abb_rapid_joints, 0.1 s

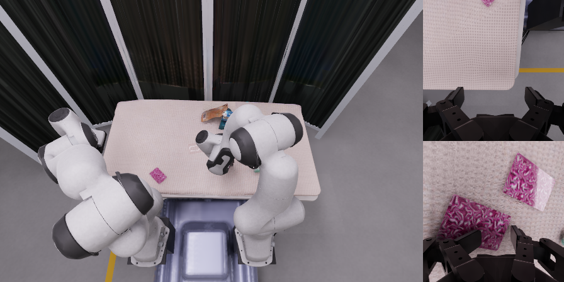R joints 11 15 14 -149 -47 145 22, 347 -130 14, 0 -40 -92, 2 -92 40, 44. L joints 38 -30 0 -157 0 127 83, 280 471 237, 0 0 -100, -100 -1 0, 85. Camera -194 -38 1204, 50 -1 -86, 0 -100 1
T_ROB_R: MoveAbsJ [10.8,15.4,13.9,-149.3,-46.6,144.9,21.5], vmax, fine, tool0;
T_ROB_R: g_MoveTo 44.1;
T_ROB_L: MoveAbsJ [37.9,-29.9,0.3,-157.2,0.4,127.1,82.5], vmax, fine, tool0;
T_ROB_L: g_MoveTo 85.0;

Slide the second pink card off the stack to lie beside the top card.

T_ROB_R: MoveAbsJ [16.8,16.5,18.5,-149.0,-42.8,140.9,29.6], vmax, fine, tool0;
T_ROB_R: g_MoveTo 44.2;
